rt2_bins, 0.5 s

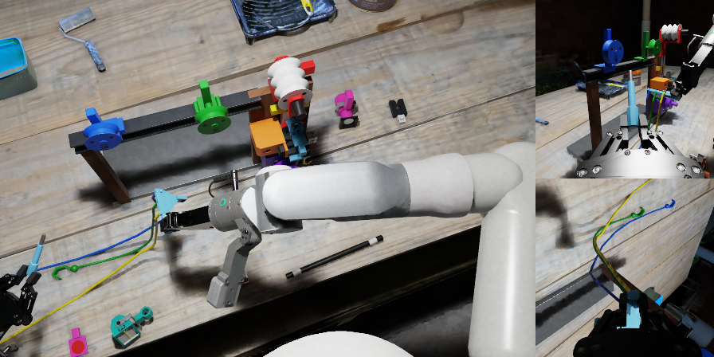R 413 110 251, 29 65 -70, 3 73 68, 14. L 391 341 288, 60 -78 16, -79 -61 0, 12. Camera 119 34 1067, 37 -12 -92, -31 -95 0

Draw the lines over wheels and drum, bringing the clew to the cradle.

0 140 175 199 165 126 127 255 128 128 128 128 128 128 255
